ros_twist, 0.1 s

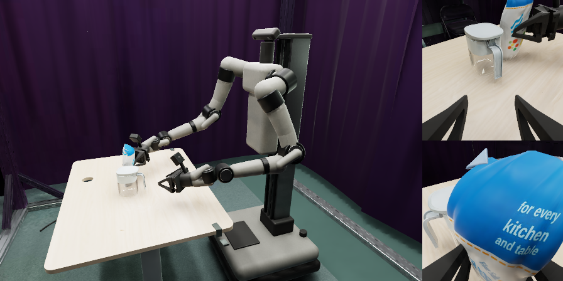R 659 -67 94, 61 76 -21, 78 -63 0, 46. L 532 125 89, 72 -65 -25, -67 -74 0, 54. Base. Camera 669 1097 614, -31 -89 -34, -95 33 0

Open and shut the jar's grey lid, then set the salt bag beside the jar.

right_twist: {linear: {x: 0.000, y: 0.000, z: 0.000}, angular: {x: 0.00, y: 0.00, z: 0.00}}
right_gripper: {position: 0.000}
left_twist: {linear: {x: 0.000, y: 0.000, z: 0.000}, angular: {x: 0.00, y: 0.00, z: 0.00}}
left_gripper: {position: 0.055}
cmd_vel: {linear: {x: 0.000, y: 0.000}, angular: {z: 0.00}}
